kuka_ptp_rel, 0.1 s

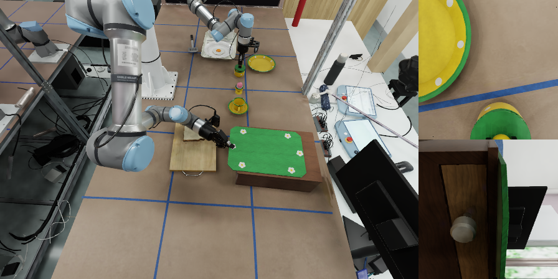R joints 18 -91 105 -121 25 58, 485 -563 139, 83 -56 -1, 0 0 100, 5. L joints -42 -136 -77 -95 -118 -48, 558 145 81, -1 1 -100, -20 -98 0, 26. Camera 400 -1124 1003, -2 57 -82, 100 5 0

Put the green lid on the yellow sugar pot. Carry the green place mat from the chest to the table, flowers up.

R: GRIP(0.0)
L: PTP_REL {A1 0.03, A2 0.06, A3 -0.09, A4 0.01, A5 0.02, A6 -0.02}
L: GRIP(0.0)
